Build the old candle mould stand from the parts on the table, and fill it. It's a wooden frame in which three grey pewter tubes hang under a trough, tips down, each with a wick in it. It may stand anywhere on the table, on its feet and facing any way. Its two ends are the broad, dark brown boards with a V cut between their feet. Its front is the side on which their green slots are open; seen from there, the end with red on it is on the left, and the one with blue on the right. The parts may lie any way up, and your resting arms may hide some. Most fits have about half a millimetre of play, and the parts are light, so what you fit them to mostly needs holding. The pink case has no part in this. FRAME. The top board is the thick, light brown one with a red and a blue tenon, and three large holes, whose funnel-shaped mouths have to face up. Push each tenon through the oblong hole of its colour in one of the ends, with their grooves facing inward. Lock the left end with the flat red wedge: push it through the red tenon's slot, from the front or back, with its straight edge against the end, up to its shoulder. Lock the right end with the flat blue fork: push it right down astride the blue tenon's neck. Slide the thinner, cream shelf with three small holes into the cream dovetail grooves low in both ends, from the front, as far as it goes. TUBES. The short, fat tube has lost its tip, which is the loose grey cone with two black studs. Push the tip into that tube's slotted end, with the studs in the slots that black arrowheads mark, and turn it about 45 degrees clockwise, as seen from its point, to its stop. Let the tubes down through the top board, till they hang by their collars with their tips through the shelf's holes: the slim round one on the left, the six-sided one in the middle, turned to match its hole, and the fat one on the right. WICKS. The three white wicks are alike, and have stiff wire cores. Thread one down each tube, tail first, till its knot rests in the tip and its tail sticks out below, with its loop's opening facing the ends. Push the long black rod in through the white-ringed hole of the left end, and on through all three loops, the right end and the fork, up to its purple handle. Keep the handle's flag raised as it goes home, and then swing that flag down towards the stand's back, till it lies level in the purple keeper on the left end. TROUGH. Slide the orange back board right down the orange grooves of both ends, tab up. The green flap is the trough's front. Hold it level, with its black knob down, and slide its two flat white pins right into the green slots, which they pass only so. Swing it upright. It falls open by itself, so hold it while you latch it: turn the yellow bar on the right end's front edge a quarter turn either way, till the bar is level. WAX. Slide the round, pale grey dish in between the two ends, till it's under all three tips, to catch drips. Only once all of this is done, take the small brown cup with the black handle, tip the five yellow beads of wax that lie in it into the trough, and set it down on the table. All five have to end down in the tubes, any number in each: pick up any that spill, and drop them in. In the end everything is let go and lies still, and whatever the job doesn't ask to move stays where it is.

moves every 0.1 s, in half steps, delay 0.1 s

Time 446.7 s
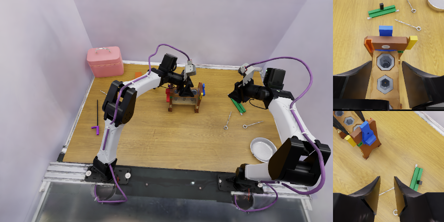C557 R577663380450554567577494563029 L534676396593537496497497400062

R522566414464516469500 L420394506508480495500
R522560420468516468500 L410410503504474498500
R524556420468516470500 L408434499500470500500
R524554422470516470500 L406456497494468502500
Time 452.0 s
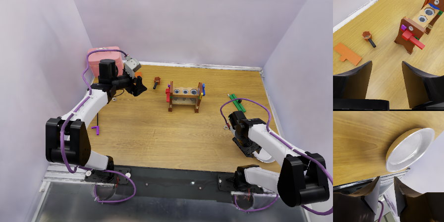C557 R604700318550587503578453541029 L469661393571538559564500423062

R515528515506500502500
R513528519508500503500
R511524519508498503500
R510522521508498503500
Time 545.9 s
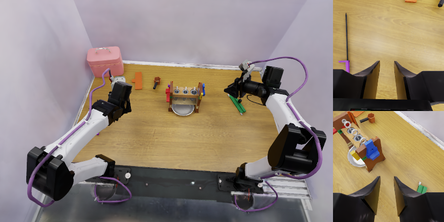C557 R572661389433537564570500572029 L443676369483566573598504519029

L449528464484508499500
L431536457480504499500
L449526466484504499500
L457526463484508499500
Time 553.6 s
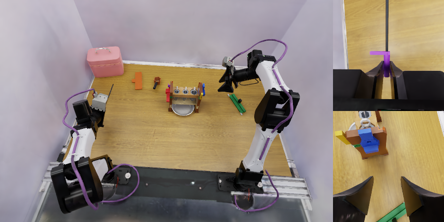C557 R566673401419556519519494598058 L414694366498562579595525483012

R421522456489472515500 L536460559532556532490
R443506466491482515500 L536456559532556532490
R470500474491492513500 L536454559533556534490
R482500477491496513500 L538454557533556534490
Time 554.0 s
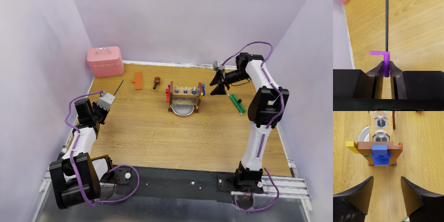C557 R556676399417555506505495600058 L418691372509554584586539466012

R484500477489498511500 L540452557535556534490
R484500477489498511500 L540448557535558534490
R486500479489498511500 L540444559537558533490
R489500485492498507500 L541440561539558533490
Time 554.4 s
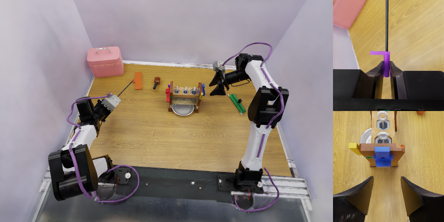C557 R555676397415553505504497600058 L422690378522548585571552452012

R493500490494498504500 L541432565541558533490
R498502494 L541428565543558535490
L543428563541558535490
L543432561541558533490
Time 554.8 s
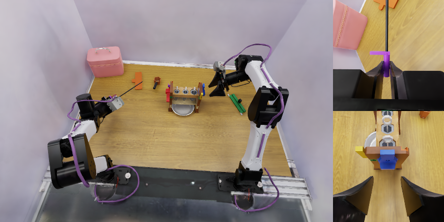C557 R554675395414550503503500600058 L426687384535543583551566445012

R500504504 L542436559539558533490
R500504504 L544440555539558533490
R500500504 L546442553538558531490
R502498504 L550444548538560529490
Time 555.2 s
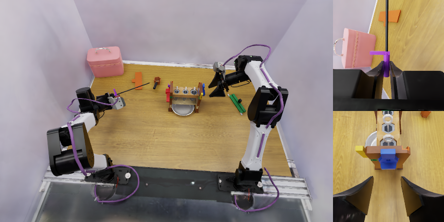C557 R554676395413550502503501600058 L429683390546539580531577444011

R502498504 L563452541534556526490
R502498504 L572462531528550522490
R500498504 L572468521523542516490
R502498504 L563474511517530509490
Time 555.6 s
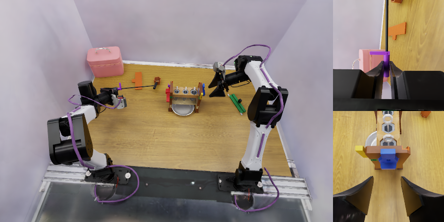C557 R554676395413550502503501600058 L435678397558535573509587452011

R502496504 L551478508510518505490
R502498504 L544480505508512501490
L534480505508508501490
L523480508508504501490
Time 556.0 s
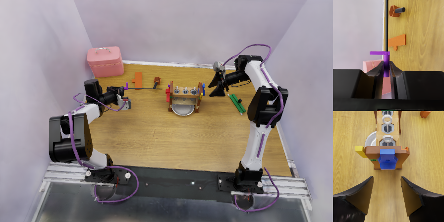C557 R554676396413550502503501600058 L444677398566534567500589455012

L519482507506502500490
L520484505
L522486504
L520486503
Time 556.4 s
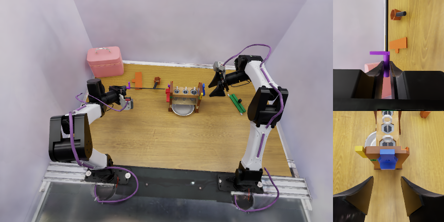C557 R554676396413550502503501600058 L447676398566534567499590456012

L514488503
L508486503
L506486504
L506486502
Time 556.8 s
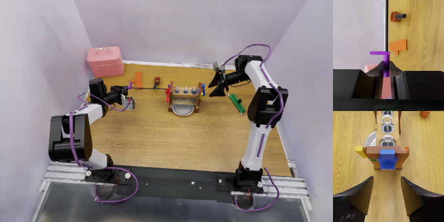C557 R554676396413550502503501600058 L448676398566534567499590456012

L506486502
L506486502
L504486502
L504488502
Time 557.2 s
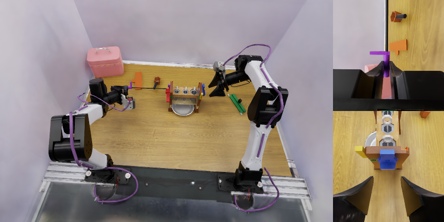C557 R554676396413550502503501600058 L449676398566533567499590456012

L502490502
L502492502
L502496500
L502496500
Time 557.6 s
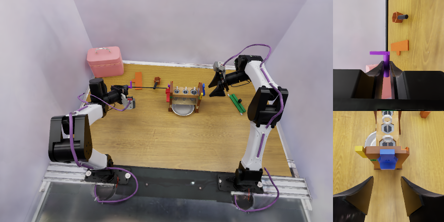C557 R554676396414550502503501600058 L449675398566532568499590457012

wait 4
R494502500
R490506501
R482512501
R476516500
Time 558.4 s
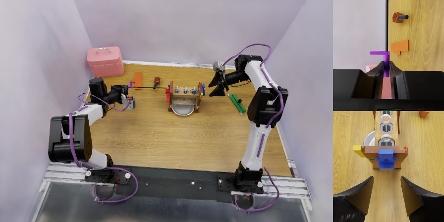C557 R554676397414550504503499600058 L449675398566532568499590457012

R473518494
R473516492
R477510492
R479508491
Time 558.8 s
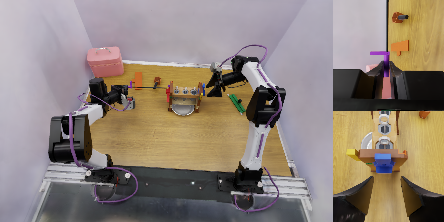C557 R551679398414550503503498600058 L449675398566532568499590457012

R479506490
R477504490
R481500489
R485496489
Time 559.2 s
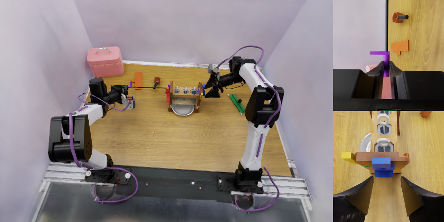C557 R549681398414551503503500600058 L449675398566532568499590457012

R489492489
R493490486
R493490486
R493488484
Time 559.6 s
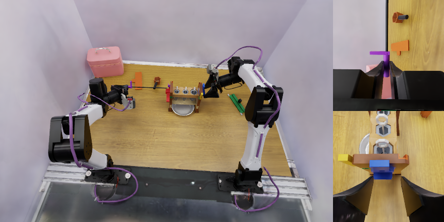C557 R548682398414551503503500600058 L449675398566532568499590457012

R493488484
R493486486
R495482492502500502460
R498486496504500502460
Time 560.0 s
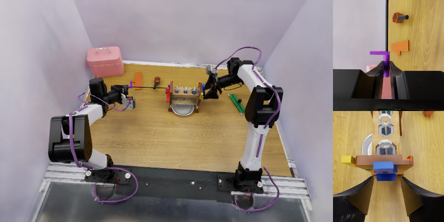C557 R547682396414551502503502600052 L449675398566532568499591458012

R500494498502500502460
R500498500502500502467
R500498502500500502467
R500498500500500502467
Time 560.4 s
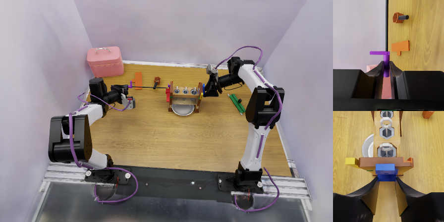C557 R547681396414551503504501600034 L449675398566532568499591458012

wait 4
L506500500
L510498499
L516498501498500502490
L514498501
L504498502
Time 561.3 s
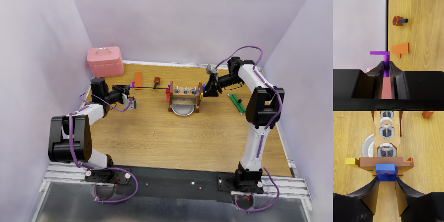C557 R547681396414551503504501600034 L451674398568532566498591458012

L494504502496494502490
L494504502496494500490
L494504502496494500490
L494504502496494500490
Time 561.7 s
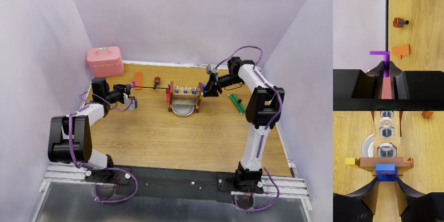C557 R547681396414551503504500600034 L452674398568532566498591458012

L494504502
L494502502
L494502500
hold
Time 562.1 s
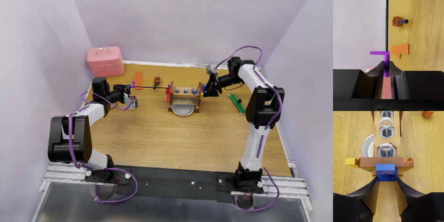C557 R547681396414551503504500600034 L452674398567533567499590456012

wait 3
L502500500
L504498500502500502490
L506498500
L506498500
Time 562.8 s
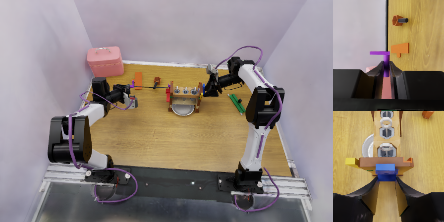C557 R547681396414551503504500600034 L452674398566534567499590456011

L506500500
L506502500
L504502500
L504502500
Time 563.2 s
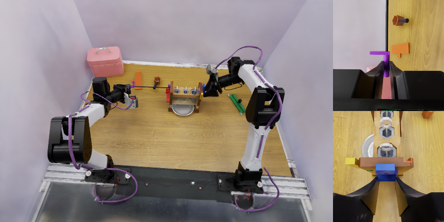C557 R547681396414551503504500600034 L452674398566534567498590457011

hold
L502502500
L504502500
L506500500
L506502500
L506502500
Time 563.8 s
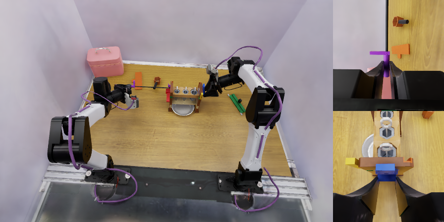C557 R547681396414551503504500600034 L453674398566534567498590457011

L508502499
L510504497
L506504498
L502504498
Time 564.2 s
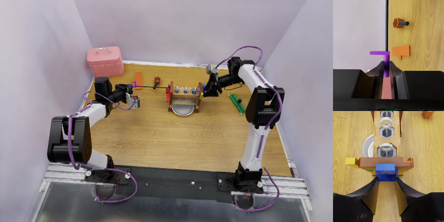C557 R547681396414551503504500600034 L455673398566533567497590457011

L500504498
L500504498
L500504498
L498504498
L500504498
L500504498
hold
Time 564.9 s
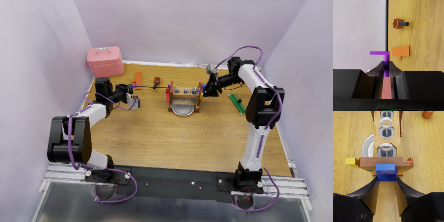C557 R547681396414551503504500600034 L455674398566533567498590457011

hold
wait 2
L510502499
L522502498498500498490
L530502498
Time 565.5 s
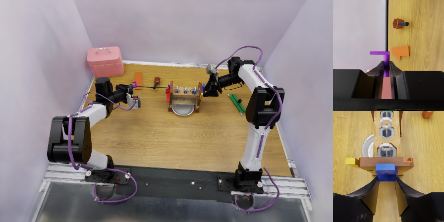C557 R547681396414551503504500600034 L455674398566533567498590457011

L532502498
L532500498
L534500498
L534500498
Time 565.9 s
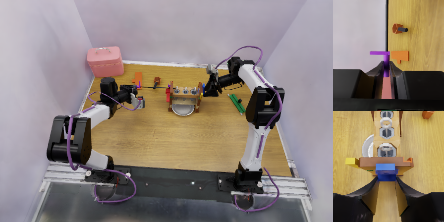C557 R547681396414551503504500600034 L461674398566534567498590457011

L534500499
L534502499
L536502499
L536502499
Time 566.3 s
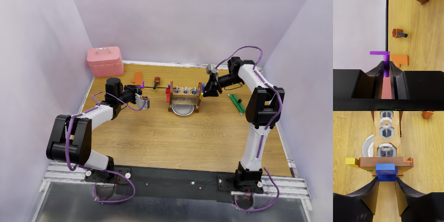C557 R547681396414550503504500600034 L466674397566534567498590457011

L536502501
L538502501
L540502503
L542502503
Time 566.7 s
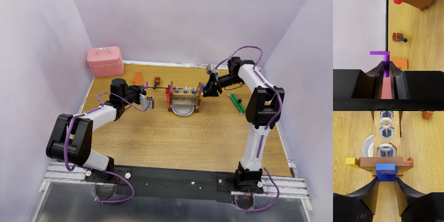C557 R547681396414550503504500600034 L470674397565534568498590457011

L542502503
L540502505
L538500505
L534500505500506498490
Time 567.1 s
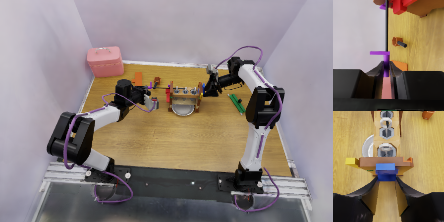C557 R547681396414550503503500600034 L475674396565533569499590457012

L527500506498506498490
L527500506498506498490
L529500506498506500490
L533498506498506500490
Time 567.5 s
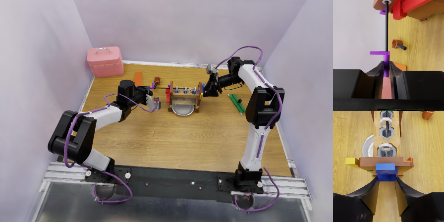C557 R547681396414550503503500600034 L478674396565533568499590457012

L531498506
L524500504
L518500505
L516500505
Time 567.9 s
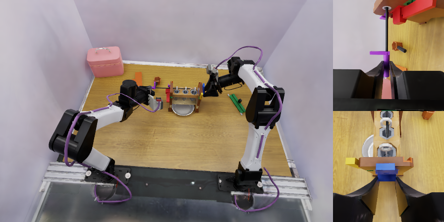C557 R547681396414550503503500600034 L480674397565533568499590457012

L516500505
L516500505
L512500505
L506498504
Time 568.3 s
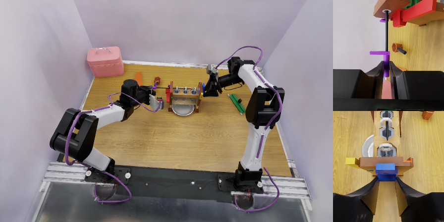C557 R547681396414550503503500600034 L481674397566533567499590457012

hold
hold
hold
hold
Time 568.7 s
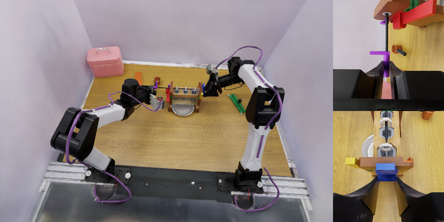C557 R547681396414550503503500600034 L482674397567534566498590456012

L508500499
L520500497
L526500498
L530500498
L526500498
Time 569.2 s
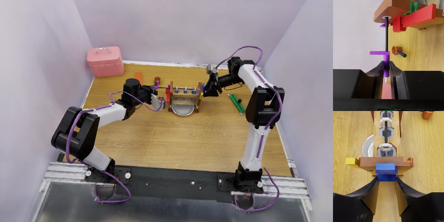C557 R547681396414550503503500600034 L484674397567534566498590456012

L522500496
L522500496
L522500496502496498490
L522500498
